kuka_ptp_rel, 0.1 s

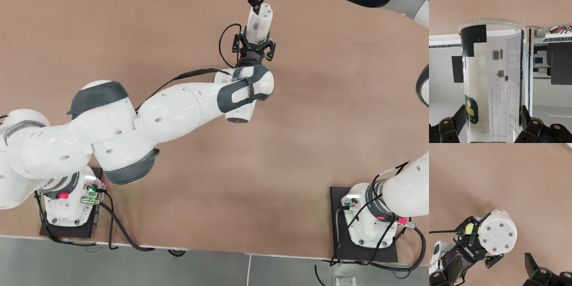R joints 19 22 25 -77 -9 98 3, 520 -100 366, 0 0 -100, 68 -73 0, 85. L joints -95 52 41 -94 98 134 31, 540 -89 229, 99 -16 0, 16 99 1, 75. Camera -160 24 1071, 31 1 -95, 7 -100 1

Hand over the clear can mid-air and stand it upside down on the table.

R: PTP_REL {A1 -0.17, A2 -0.06, A3 0.22, A4 -0.05, A5 -0.05, A6 -0.02, A7 0.04}
R: GRIP(85.4)
L: PTP_REL {A1 -0.04, A2 -0.02, A3 0.07, A4 -0.05, A5 0.01, A6 0.05, A7 -0.03}
L: GRIP(34.2)
